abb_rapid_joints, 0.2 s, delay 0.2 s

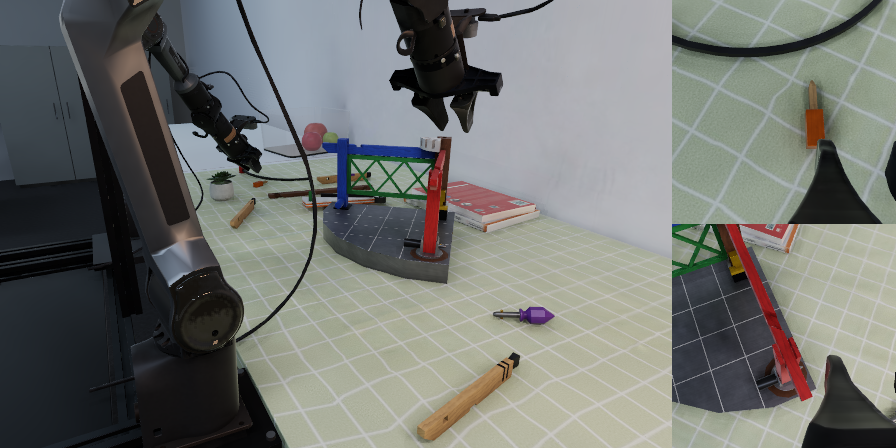R joints 8 80 -74 19 47 -28, 386 -187 260, 60 28 -75, 42 -91 0, 29. L joints 37 88 -34 82 -6 -76, 293 497 66, 59 34 -73, 48 -88 -3, 29. Camera -46 -676 337, 42 84 -34, 89 -45 0
T_ROB_R: MoveAbsJ [7.7,80.3,-74.2,19.2,46.6,-28.1], vmax, fine, tool0;
T_ROB_R: g_MoveTo 29.2;
T_ROB_L: MoveAbsJ [37.0,88.5,-34.0,81.8,-5.8,-76.4], vmax, fine, tool0;
T_ROB_L: g_MoveTo 29.5;

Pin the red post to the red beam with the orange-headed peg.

T_ROB_R: g_MoveTo 30.1;
T_ROB_L: MoveAbsJ [39.7,90.2,-33.7,82.9,-6.7,-77.7], vmax, fine, tool0;
T_ROB_L: g_MoveTo 30.3;
